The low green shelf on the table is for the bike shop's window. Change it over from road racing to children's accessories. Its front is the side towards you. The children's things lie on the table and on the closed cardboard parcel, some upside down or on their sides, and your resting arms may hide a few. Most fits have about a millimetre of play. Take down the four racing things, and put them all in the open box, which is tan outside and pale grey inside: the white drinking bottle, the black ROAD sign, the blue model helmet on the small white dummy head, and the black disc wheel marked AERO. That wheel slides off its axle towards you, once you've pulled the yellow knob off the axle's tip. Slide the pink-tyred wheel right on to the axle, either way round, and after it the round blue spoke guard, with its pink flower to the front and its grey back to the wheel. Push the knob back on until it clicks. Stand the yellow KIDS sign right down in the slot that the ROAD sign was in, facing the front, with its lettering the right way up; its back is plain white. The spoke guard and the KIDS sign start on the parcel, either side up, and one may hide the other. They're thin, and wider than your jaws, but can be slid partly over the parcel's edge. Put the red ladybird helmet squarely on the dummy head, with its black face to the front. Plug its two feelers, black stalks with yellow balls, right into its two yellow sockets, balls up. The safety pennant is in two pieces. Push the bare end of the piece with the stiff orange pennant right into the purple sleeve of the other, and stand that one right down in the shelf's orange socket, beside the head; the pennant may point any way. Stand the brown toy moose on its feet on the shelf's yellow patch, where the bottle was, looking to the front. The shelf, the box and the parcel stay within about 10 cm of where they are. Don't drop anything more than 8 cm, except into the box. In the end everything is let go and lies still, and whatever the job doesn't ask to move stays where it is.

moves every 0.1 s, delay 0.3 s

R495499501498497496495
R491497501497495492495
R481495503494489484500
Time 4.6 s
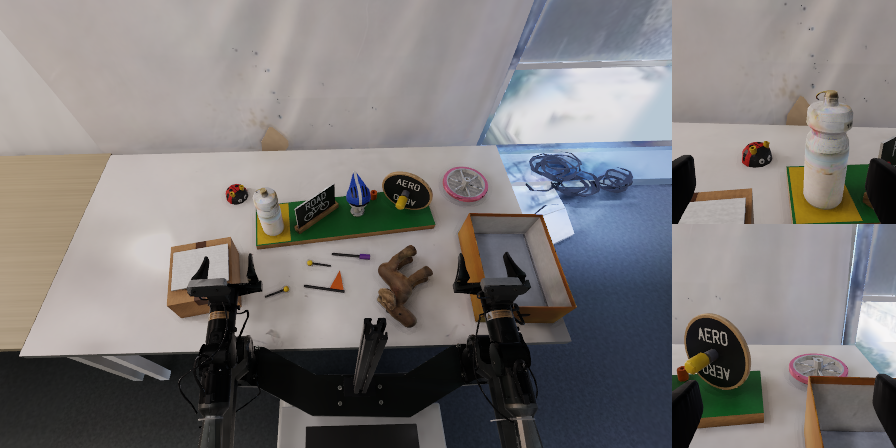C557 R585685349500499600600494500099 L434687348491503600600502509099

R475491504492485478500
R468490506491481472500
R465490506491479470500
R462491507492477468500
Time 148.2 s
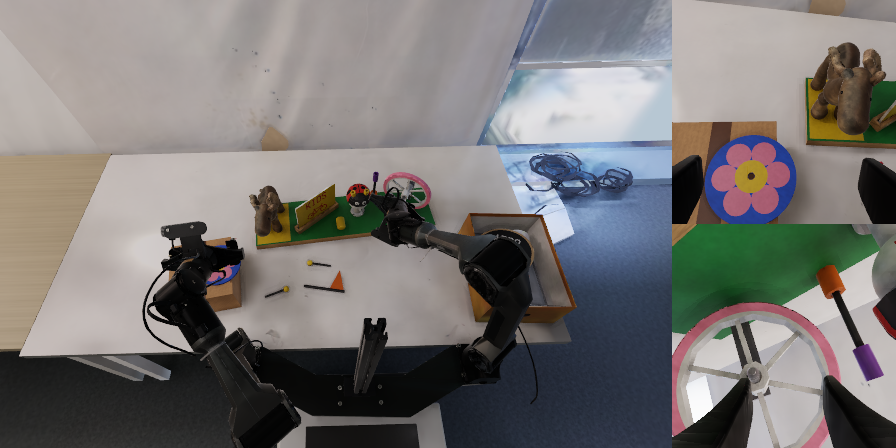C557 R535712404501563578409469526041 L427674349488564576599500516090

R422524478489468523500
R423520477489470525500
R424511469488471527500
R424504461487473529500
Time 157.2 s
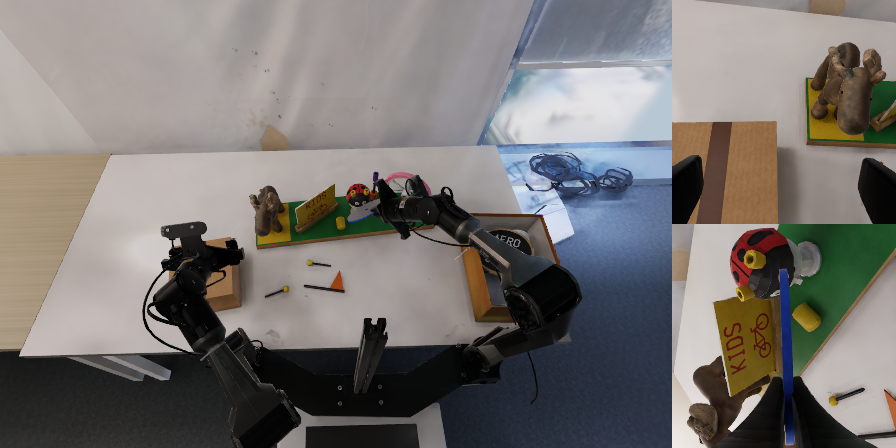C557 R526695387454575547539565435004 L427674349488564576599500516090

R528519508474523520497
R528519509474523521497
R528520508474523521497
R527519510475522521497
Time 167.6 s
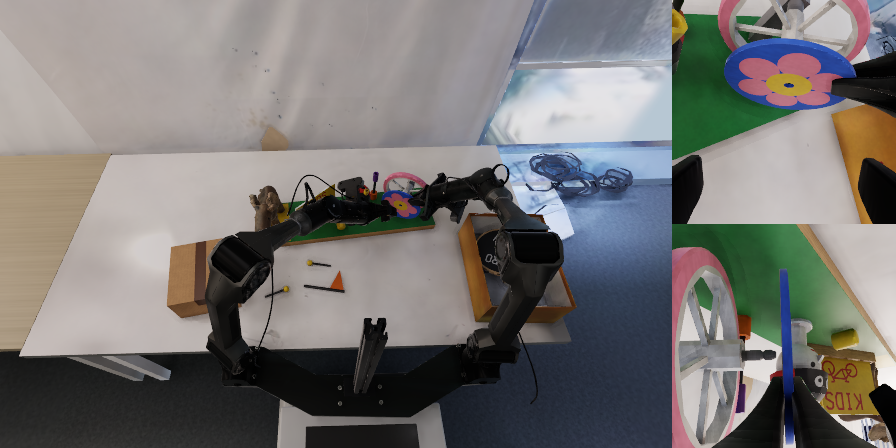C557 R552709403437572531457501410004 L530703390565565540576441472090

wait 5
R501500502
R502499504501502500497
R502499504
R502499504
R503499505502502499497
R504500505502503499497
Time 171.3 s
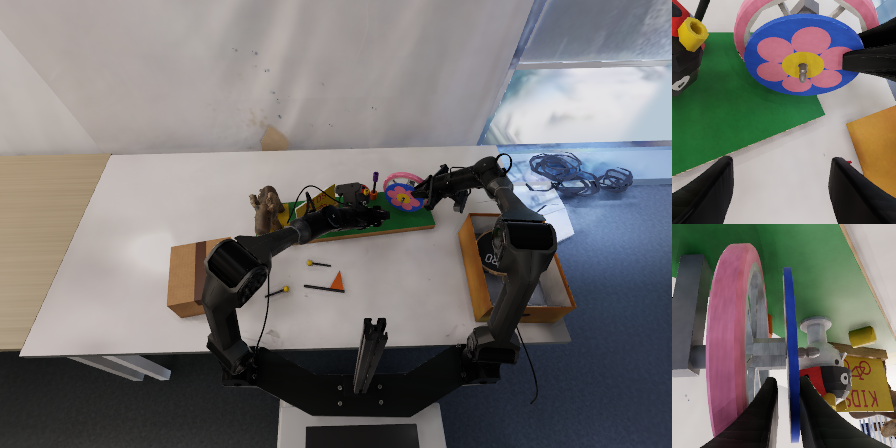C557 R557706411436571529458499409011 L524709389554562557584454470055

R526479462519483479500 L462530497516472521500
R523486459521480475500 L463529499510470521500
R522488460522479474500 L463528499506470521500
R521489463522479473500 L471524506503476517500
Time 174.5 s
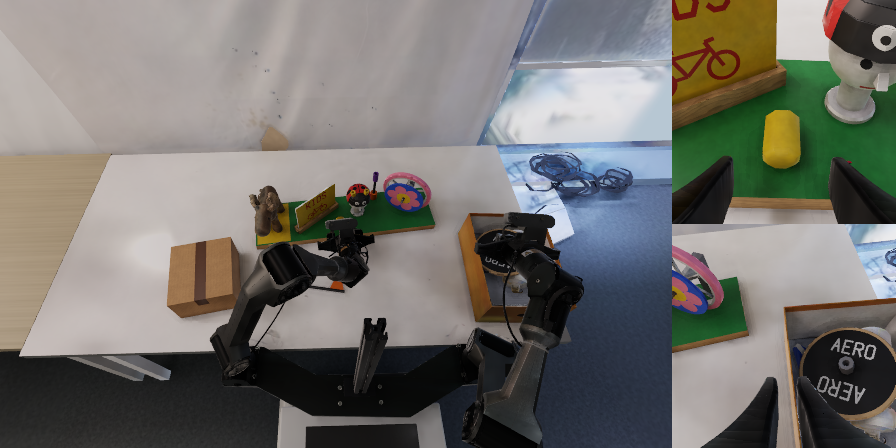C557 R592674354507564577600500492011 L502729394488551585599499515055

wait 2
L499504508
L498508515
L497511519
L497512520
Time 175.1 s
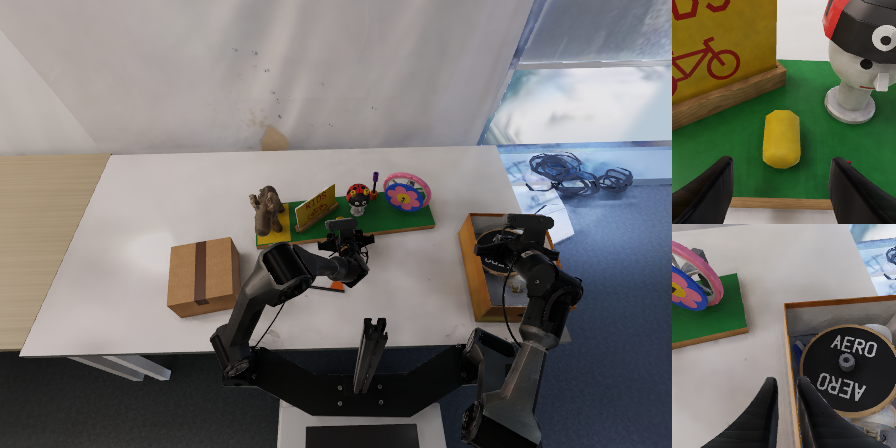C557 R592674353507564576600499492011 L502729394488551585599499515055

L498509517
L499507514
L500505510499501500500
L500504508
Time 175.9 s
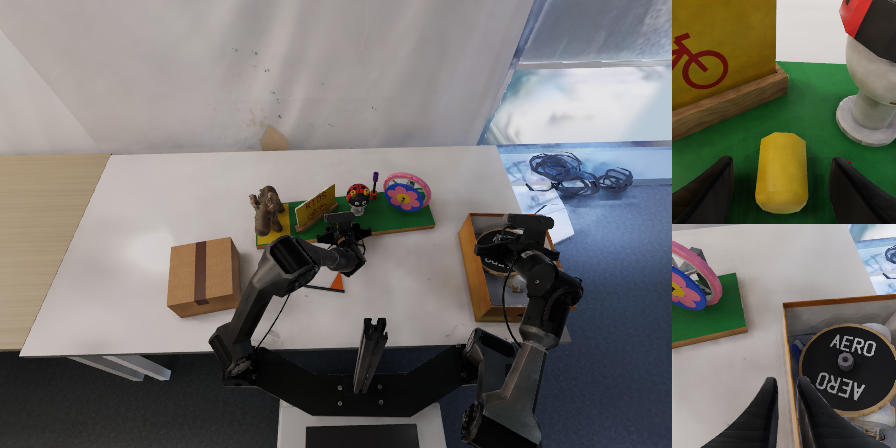C557 R592674353507564576600499492011 L501735403488552584599498515055

hold
L500499500500501501460
L500499500500500501460
L500500500500500501460
L500500500500500500475
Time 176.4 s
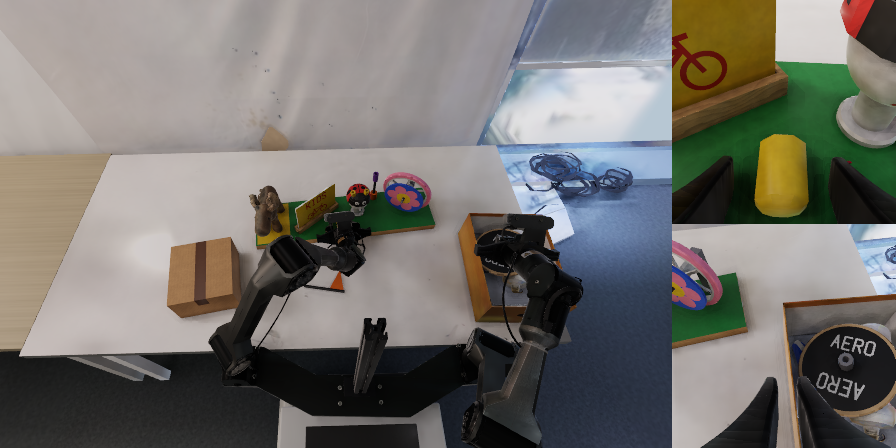C557 R592674353507564576600499492011 L501735403488552584599499514033

L499500500500500500475
L499500500500500500475
L499488500
L499477500
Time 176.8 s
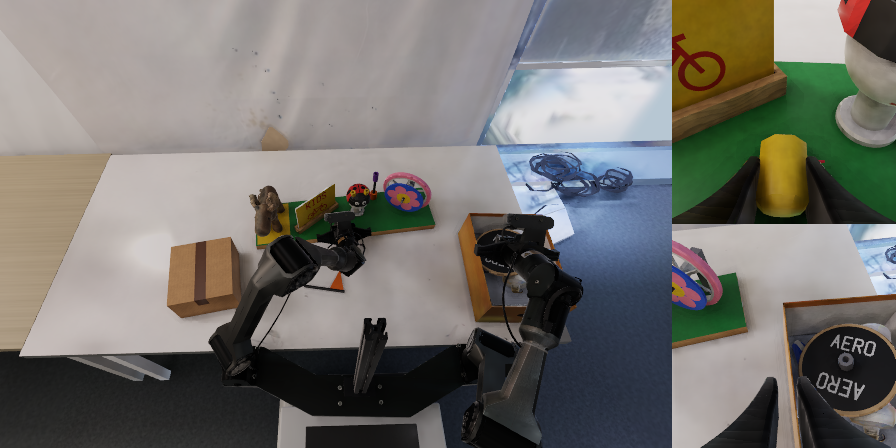C557 R592674353507564576600499492011 L501735403488552584599499514026

L509466493500505498490
L518460486500509495490
L539465479500519490490
L559472472499527487490
L571481477499531486490
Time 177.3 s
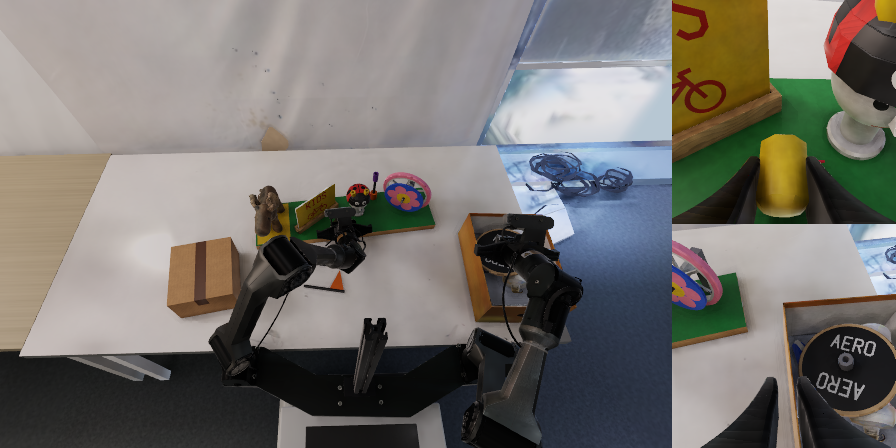C557 R592674353507564576600499492011 L504724402495552585600496508026

L574484485499530487490
L566487494499525489490
L559487501499520491490
L545492506499514494490
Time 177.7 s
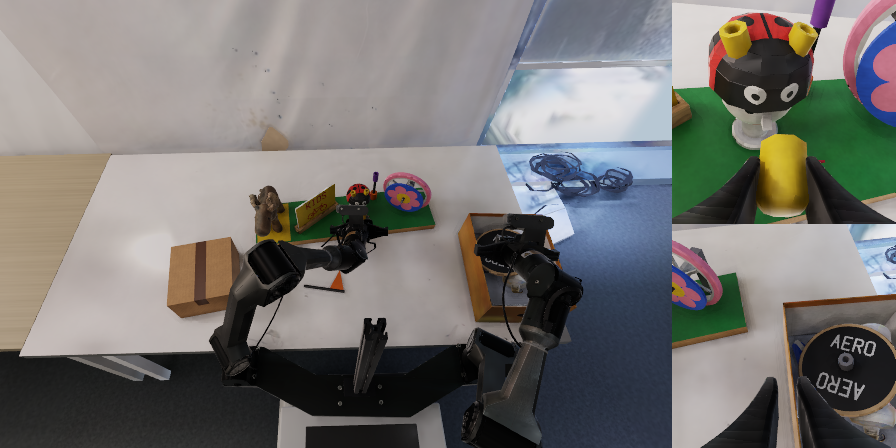C557 R592674353507564576600499492011 L523719397526551582597484480026

L535495509498511495490
L522497512499506497490
L515498514499503498490
L509498512
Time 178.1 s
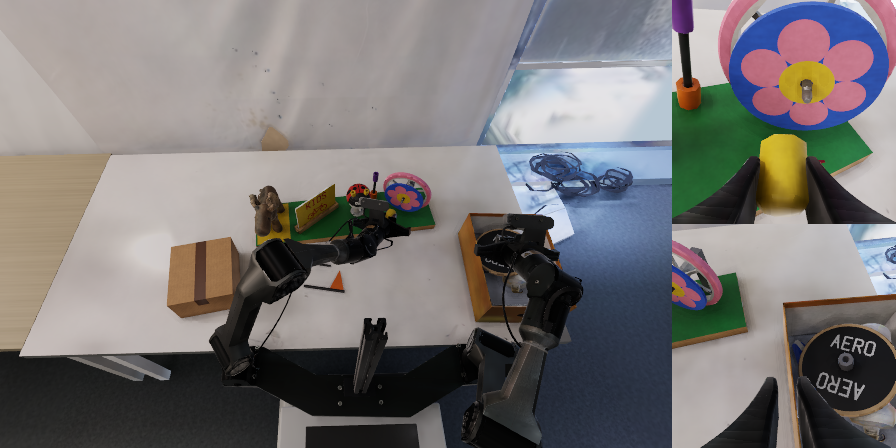C557 R592674353507564576600499492011 L542716398547549574588475460026

L505498509
L502499505
L501499502
hold
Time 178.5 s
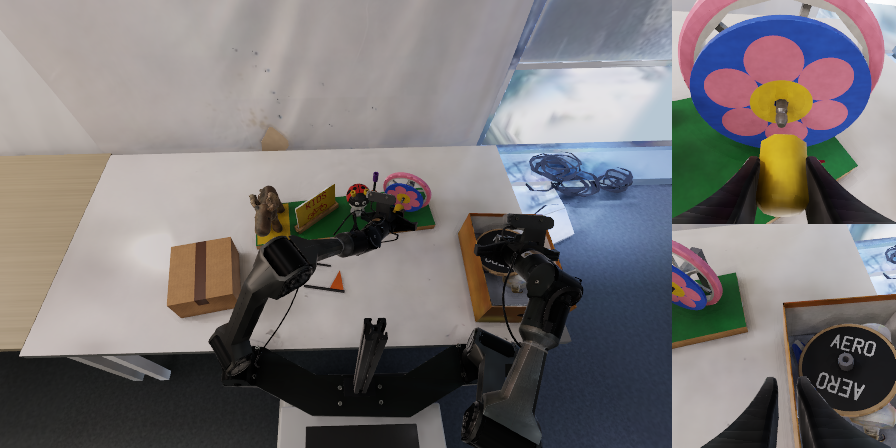C557 R592674353507564576600499492011 L545715402549549572587475458026

hold
hold
hold
hold
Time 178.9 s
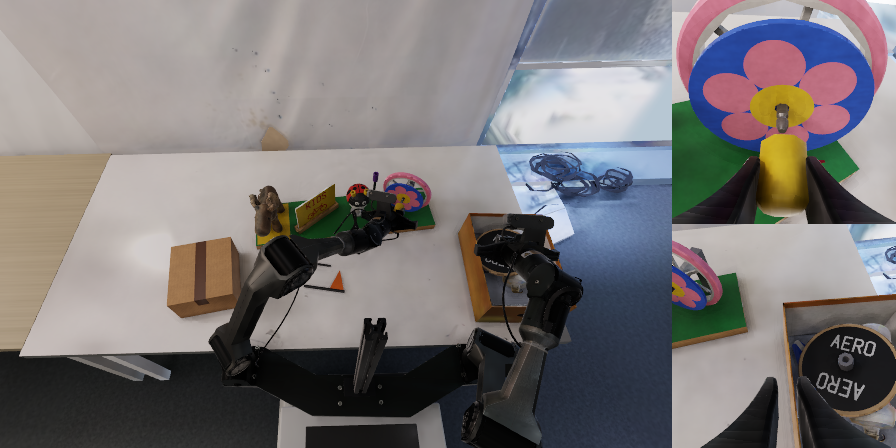C557 R592674353507564576600499492011 L545716402548549572587475459026

hold
hold
hold
L500499503
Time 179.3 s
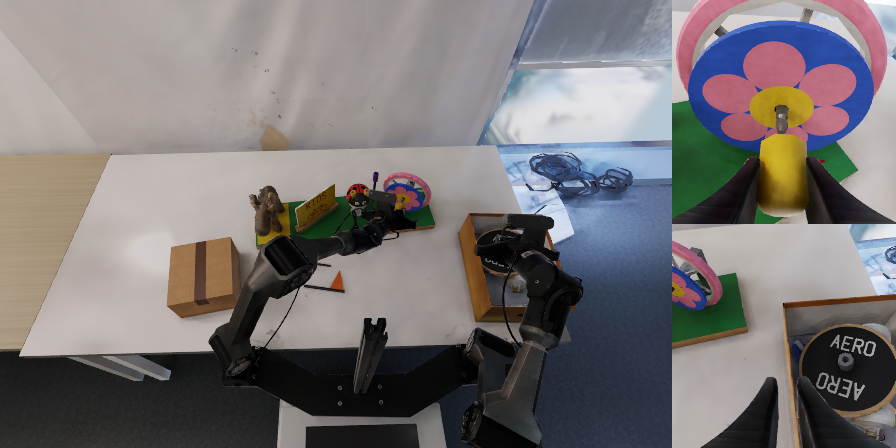C557 R592674353507564576600499492011 L545715402549549572587474459026

L500499506502500500490
L500499506
L500500505
L501499505
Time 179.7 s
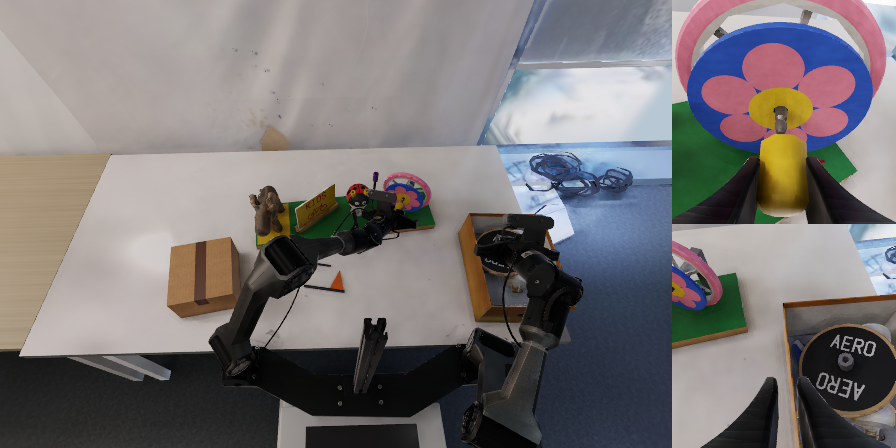C557 R592674353507564576600499492011 L545715403549549572587474459026

L501499505502500499490
L501499504
L500499504
L500498504502500500490
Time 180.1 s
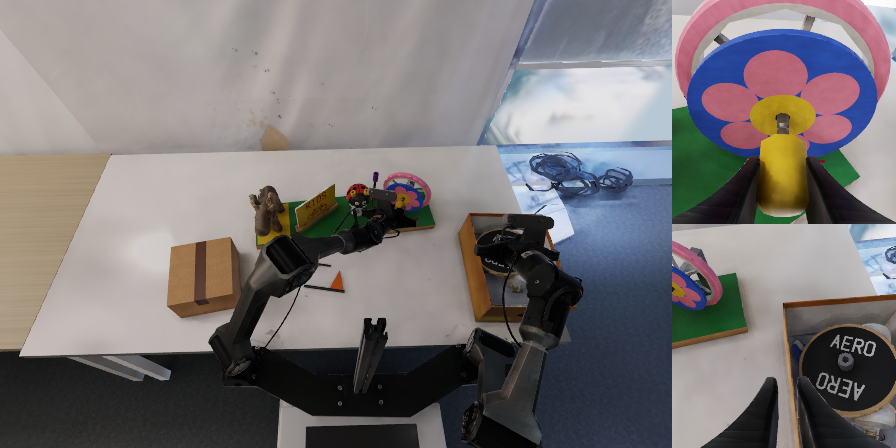C557 R592674353507564576600499492011 L546715404549548573587474459026

L500498505
L501499506503500500490
L503499508503501499490
L502499507503501499490
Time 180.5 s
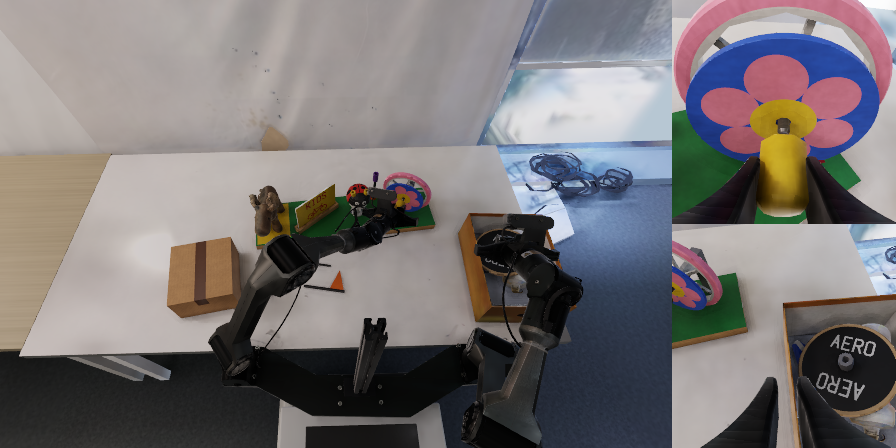C557 R592674353507564576600499492011 L546715405549547573587474458026

L503498508
L503499508
L504499507500499500490
L504499507498498501490
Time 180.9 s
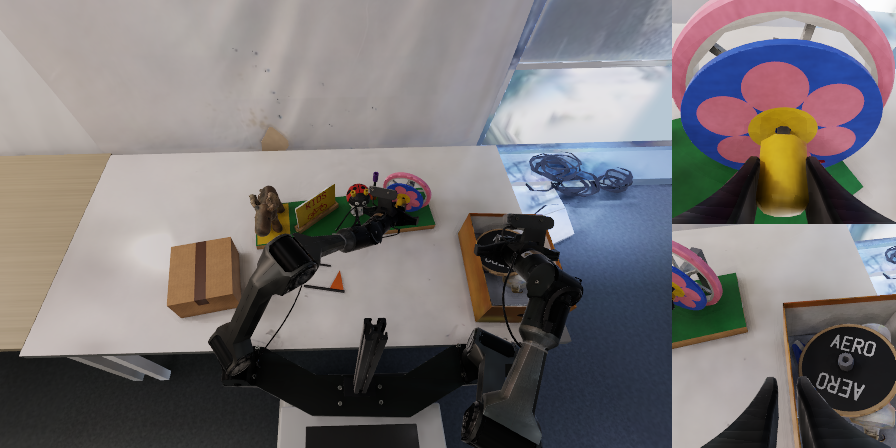C557 R592674353507564576600499492011 L547716407550545574586474457026

L504499507496498501490
L503499505496498501490
L500500500500500500490
L500500500500500500490
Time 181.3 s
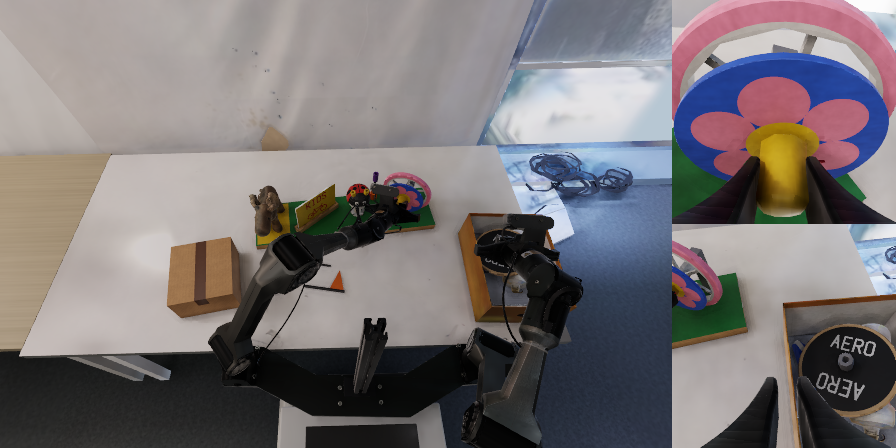C557 R592674353507564576600499492011 L548715409549547573587474459026

hold
hold
hold
hold
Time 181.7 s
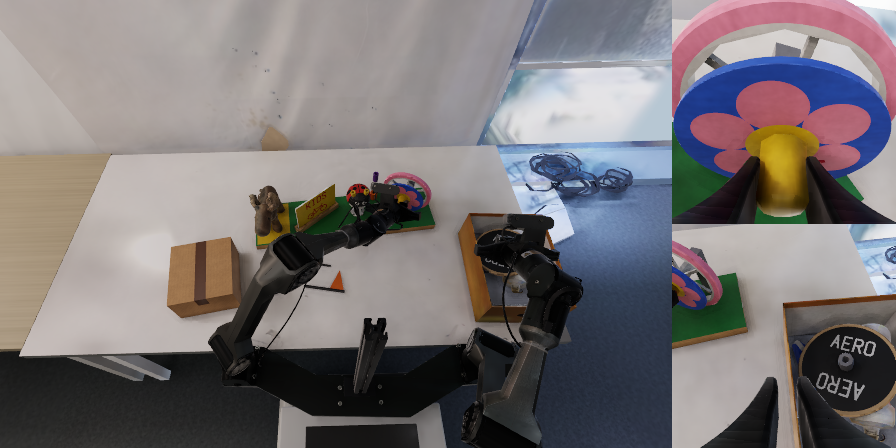C557 R592674353507564576600499492011 L548715409548548573587473460026

hold
R492505501499495499519 L500500500500500500520
R483510503497490499519 L500500500500500500520
R466518503495480499510 L495495492500500500515
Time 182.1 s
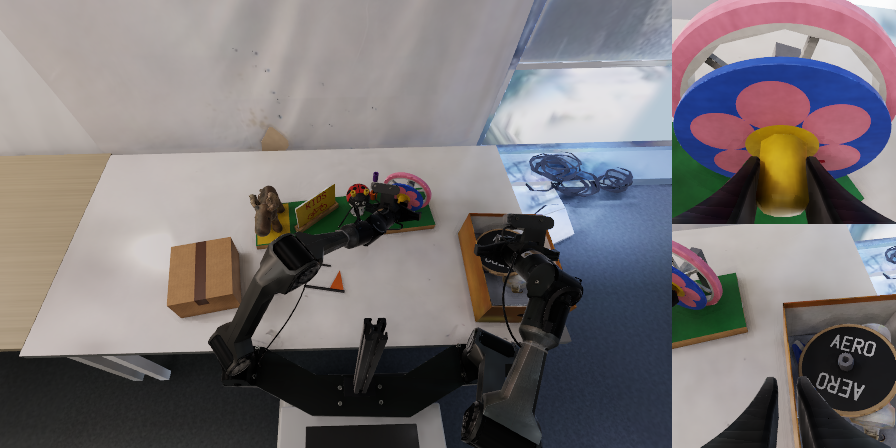C557 R592674353506564576600499492015 L548715409548548573588473460027

R454524504494473499500 L489490482
R443531504492467499500 L479484473
R436534504491463498500 L473478468500500500500
R431535503491462498500 L458474466497502500500
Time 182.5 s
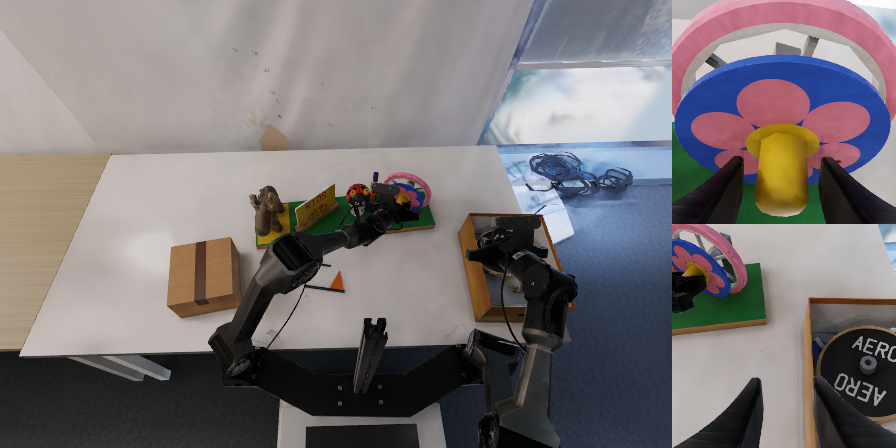C557 R582679354493567574599498511028 L547715408548549573588473460044

R428536503491462497500 L445472466495503500500
R424536501492464497500 L434474468493504500500
R423535500494465497500 L428476471492504500500
R422535499495468496500 L426480471492504499500
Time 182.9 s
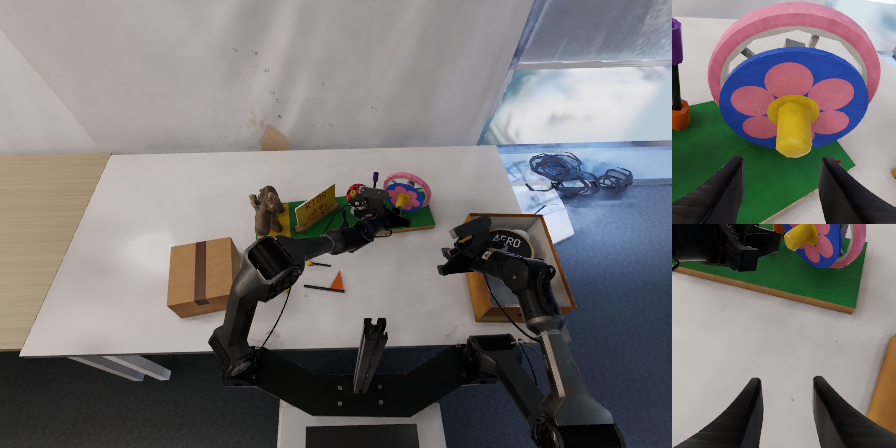C557 R559690354465574557585499553028 L535707397549551570587472459044

R422535498496469495500 L427482469493504498500
R422534499497472495500 L427483468495503498500
R421533499499473495500 L428484467496503498500
R424533499500475495500 L429484466497500498500
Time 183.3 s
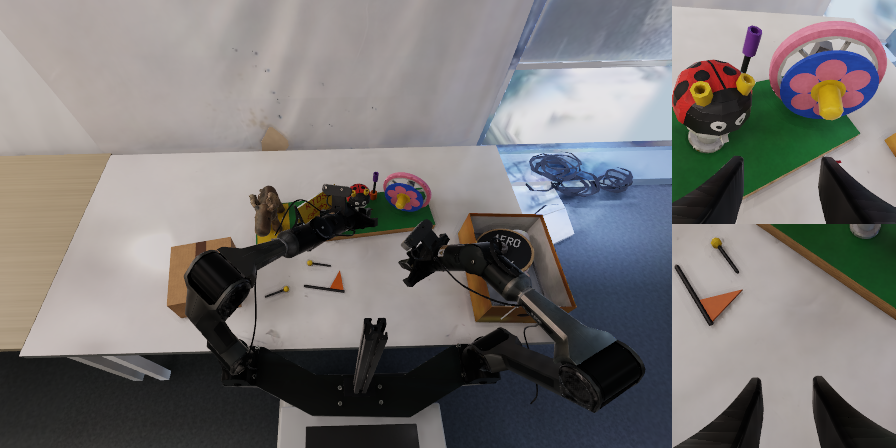C557 R533704352452581533558502581028 L510697388552556565585468459044

R427533498501477496500 L429485465497498500500
R437532498501482497500 L429487463498495504500
R446530499501485498500 L429488462498492506500
R459526501500490499500 L430489461498487509500
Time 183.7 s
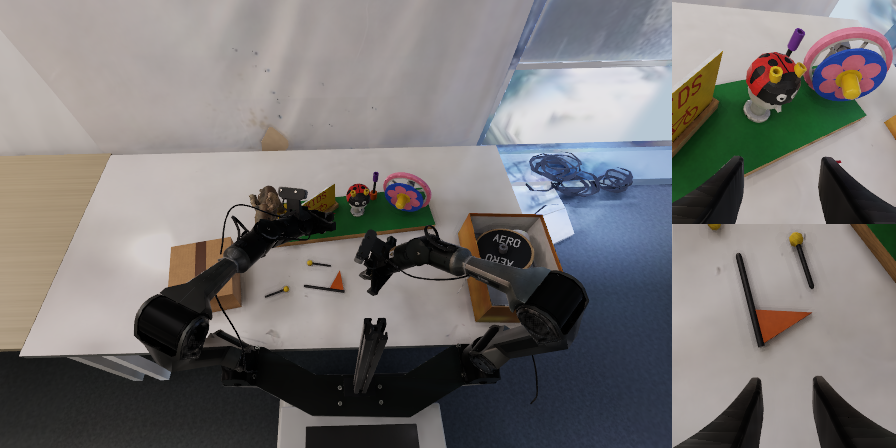C557 R506718350451586515529500596028 L482688377552555565585465461044

R467524501500493499500 L430489461498484511500
R476520502500496500500 L432490462497480513500
R482517503 L435490462497479514500
R487512503 L444489467498479513500
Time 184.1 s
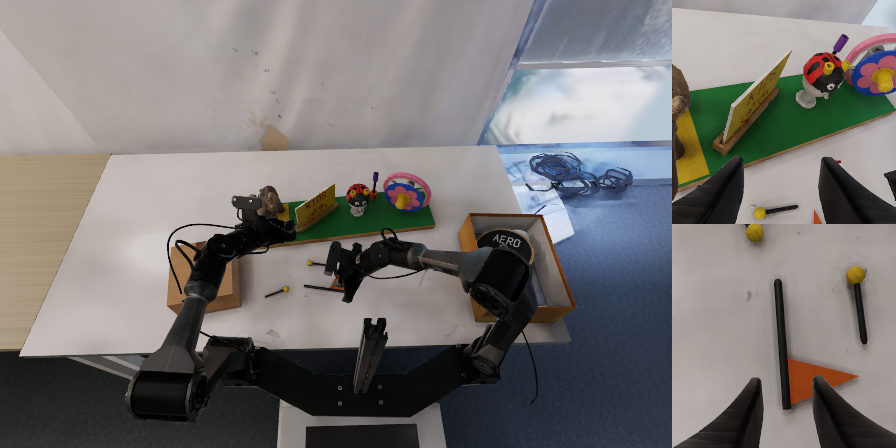C557 R493728350451587509518500598028 L457682366535559572594475475044

R490508503 L451489471498480512500
R493504502 L462491476498483510500
R495501501 L468493480498485509500
R496499501 L476495484499488507500
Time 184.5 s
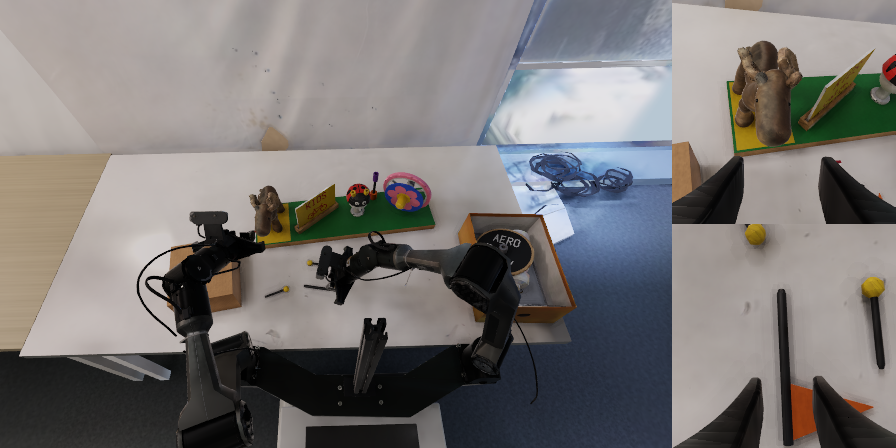C557 R490733350451587509517500599028 L439677356510563577599489496044

R496499501 L481496488499491505500
R496499501 L487497491499493503500
R496499501 L490498493499495503500
R497500500 L495499495500497502500
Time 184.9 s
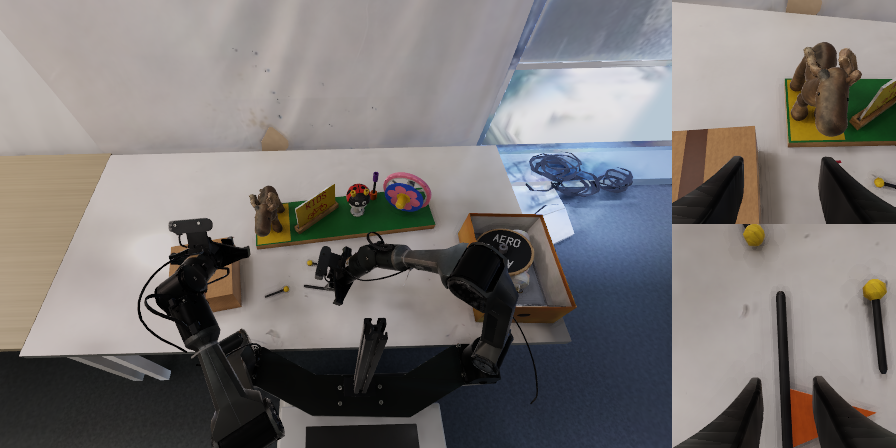C557 R490733350451587509517499599028 L430675351493564577599498512044

L498500497
L500501498
hold
hold
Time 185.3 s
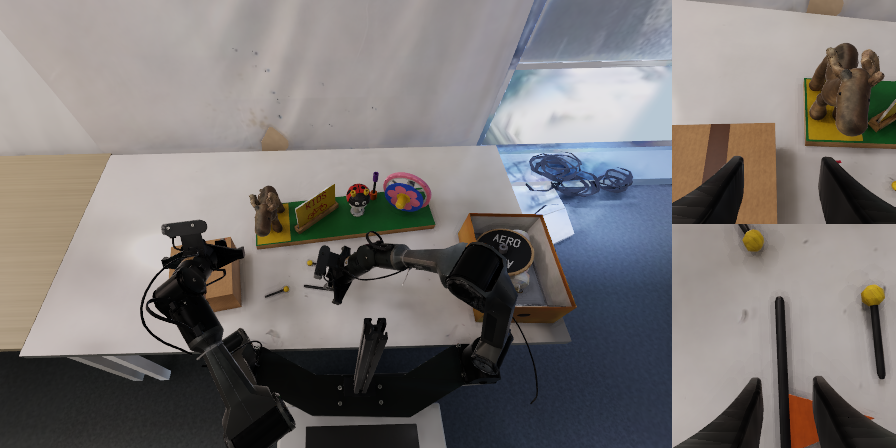C557 R489733351451587509516499599028 L427674349488564576599501516044

hold
hold
hold
hold
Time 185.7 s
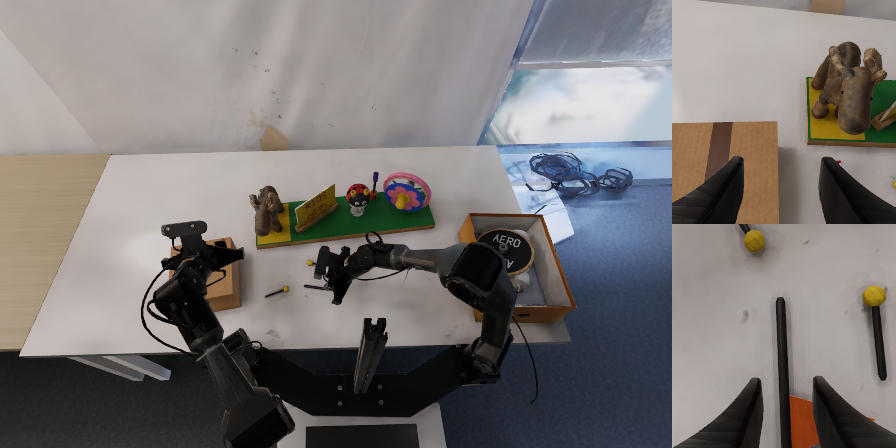C557 R489733351451586509516499599028 L428674349487564576599501516044

hold
hold
hold
hold
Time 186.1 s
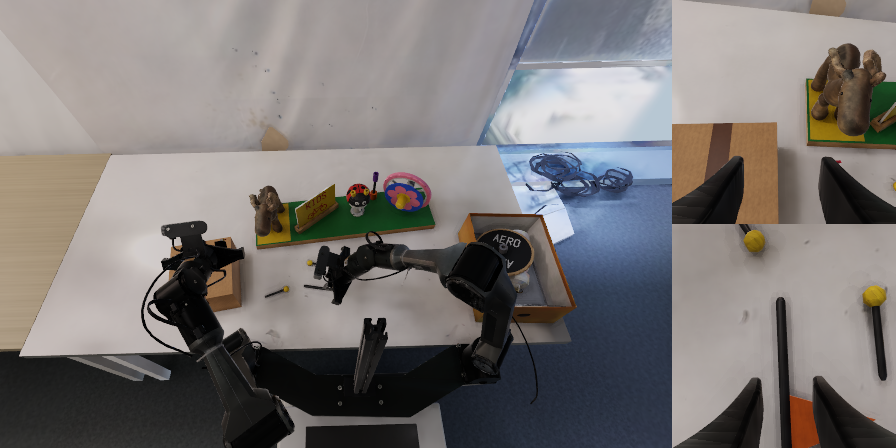C557 R489733351451587509516499599028 L427674349487564576599501516044

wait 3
R497509500
R493518500
R489522501
R487522504
R488516506
R490513506
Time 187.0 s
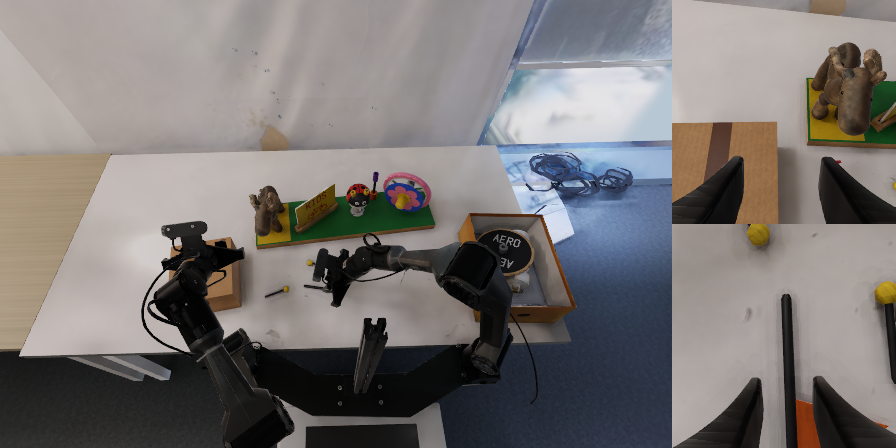C557 R487739350451587507516501599028 L427674349487564576599500516044

R492508505
R494506505
R496503504
R499503503
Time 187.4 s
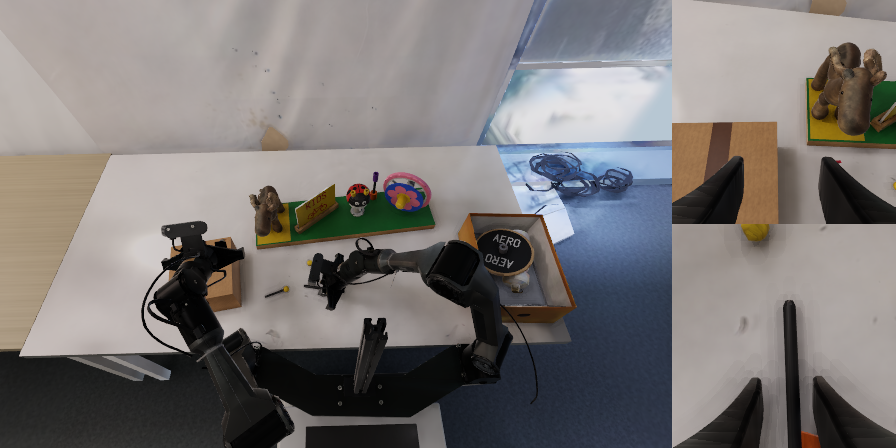C557 R484743350451587507516501599028 L427674349487564576599500516044

R500503502
R501503502
R501503502
R501503501
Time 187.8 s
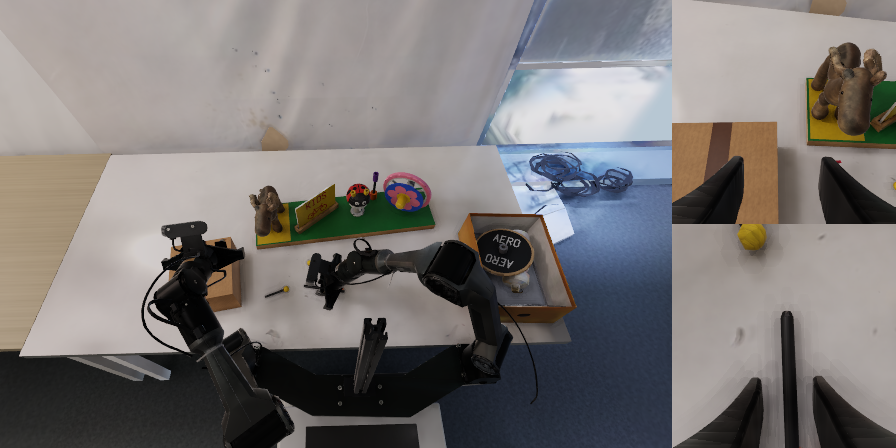C557 R483743351450586508516500599028 L427674349487564576599500516044

R501502501
R501502501
R502502500
R502502500
R501502500
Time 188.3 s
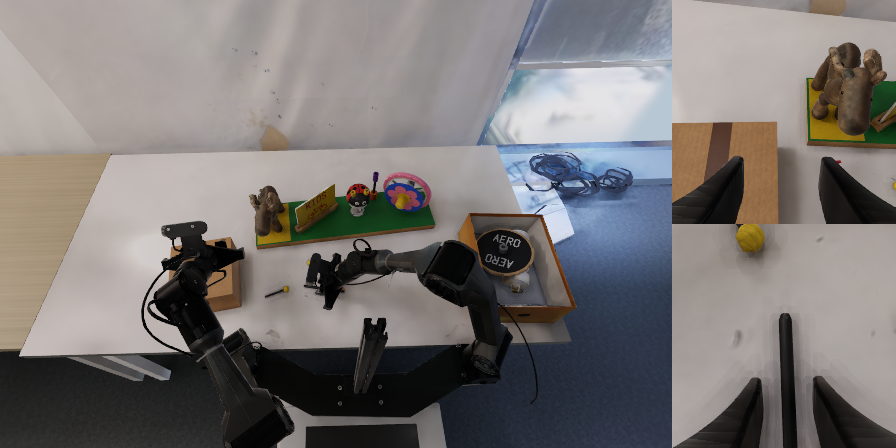C557 R482743351450586509516499599028 L427674349487564576599500516044

R501502499
R501502499
R501502499
R501502500
R501502500
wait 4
R501501499500500500472 L504503503499505501483
R501501499500500500472 L508507505497510503483
R501490497499499499486 L517511510496519506492
R502479496499499499495 L524515513495526508500
R510469490502497498495 L530518516495531510500
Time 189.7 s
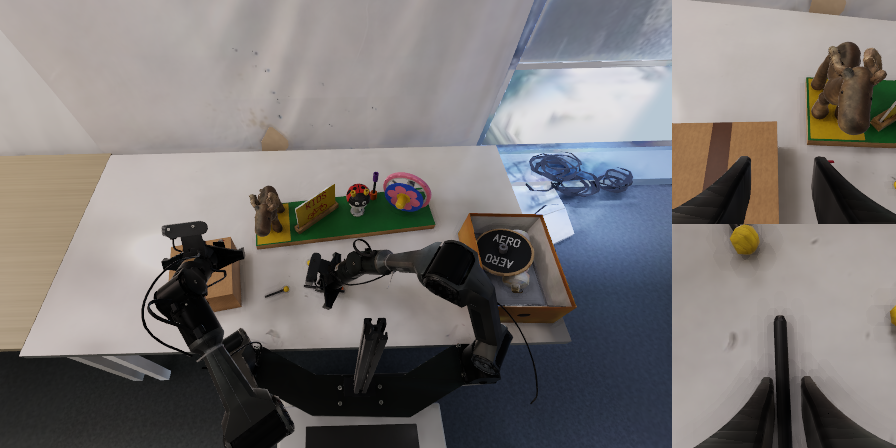C557 R482743352450586511517498599007 L429675349490565576599504510028

R517459485507493498495 L534519517494534511500
R533448497510488495495 L535520518494535512500
R547444510511485490495 L535520517495535513500
R548443530511480483495 L534521517495535515500
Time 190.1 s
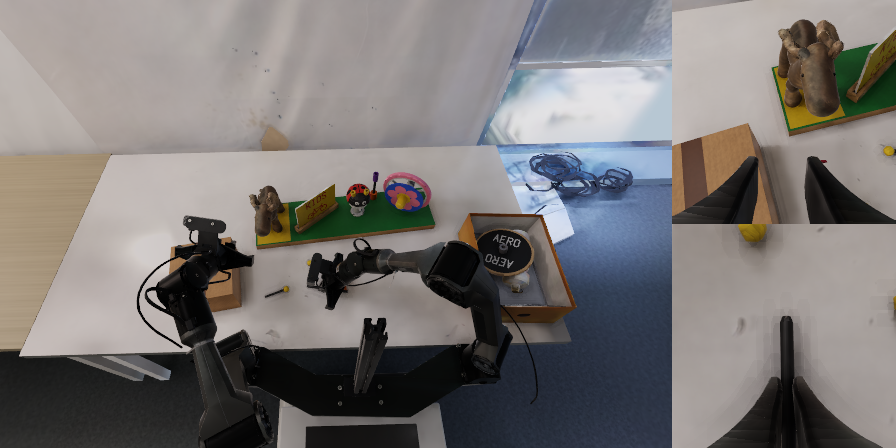C557 R487737349454588509512496599007 L439681354509569571596514475028

R545444544512476479495 L534522516495535516500
R535445555515473478495 L534521516495535516500
R530448557517472478495 L534519517497535516500
R527455557521473478495 L534522518496535516500
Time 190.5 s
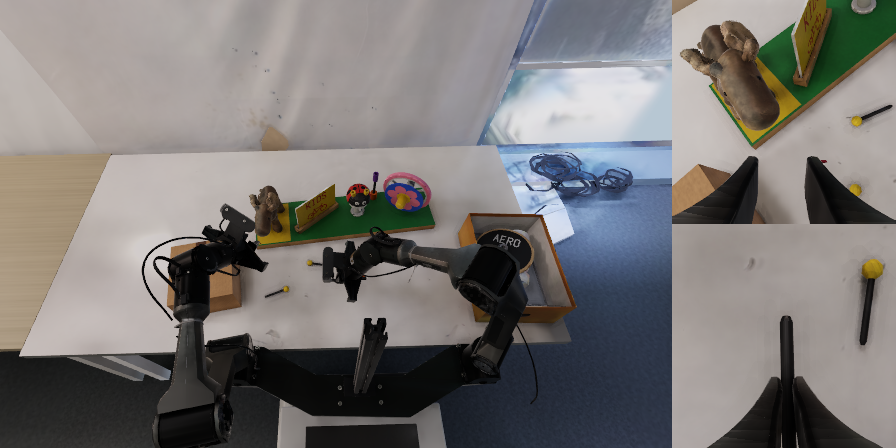C557 R500725355468594508490488599007 L449688358523576561578523442028

R526460557523474479495 L534526518495535516500
R525461558526475481495 L531537517492535515500
R523460558528476482495 L529547516489535514500
R522460558528477482495 L528553513486532512500
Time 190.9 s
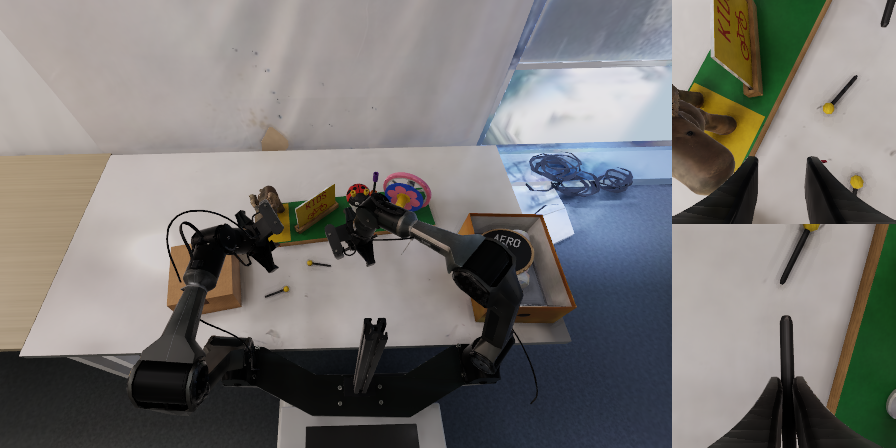C557 R509713373487597520456476586007 L461696364530585544544528415028

R521459560529477481495 L528556511483530511500
R519458562529478480495 L528549508484523508500
R519457562529479478495 L527542505484518506500
R518457563527481476495 L525531500488512503500
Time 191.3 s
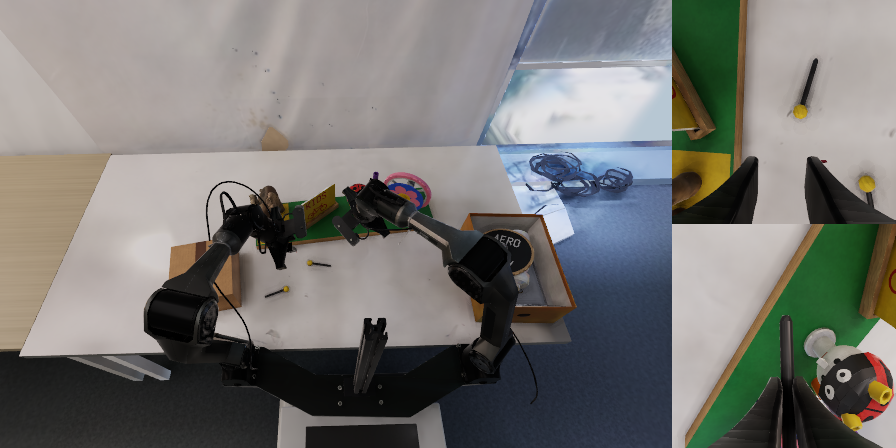C557 R516705391499590544428468562007 L471714369529594519507518402028

R518457563527482475495 L523524497491507502500
R518461559524485475495 L516519496494504501500
R517465554522488476495 L511517497496502500500
R513475544518491480495 L506513499
